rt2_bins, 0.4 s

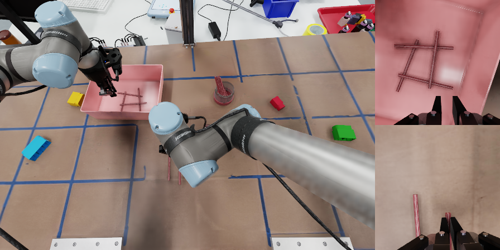R 399 47 42, 0 -1 -100, 1 -100 1, 6. L 628 301 142, 0 0 -100, -98 -18 0, 15. Camera 221 -17 704, 41 4 -91, -2 -100 -5

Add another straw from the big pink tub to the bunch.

0 128 132 125 128 128 128 245 133 131 128 128 128 123 209
